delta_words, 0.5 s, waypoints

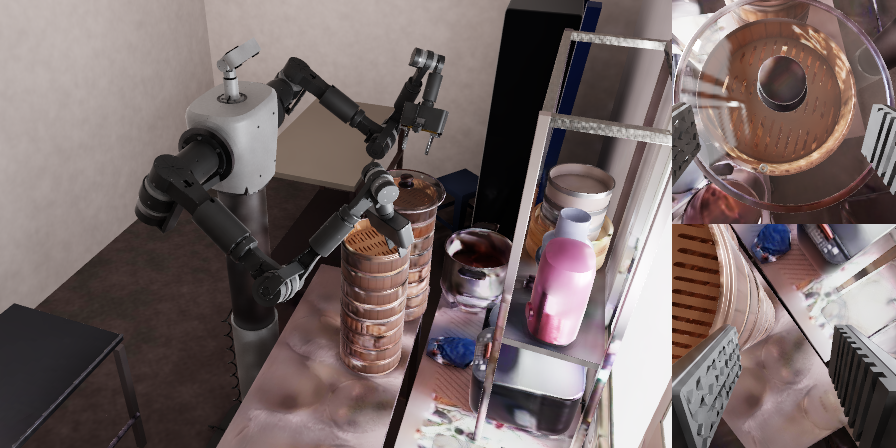R 167 969 1301, 27 94 20, 58 0 -81, 40. L 263 899 1761, -26 86 -43, -87 -1 50, 75. Camera 1540, 0 56 83, 100 0 0

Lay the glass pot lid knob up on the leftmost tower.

done
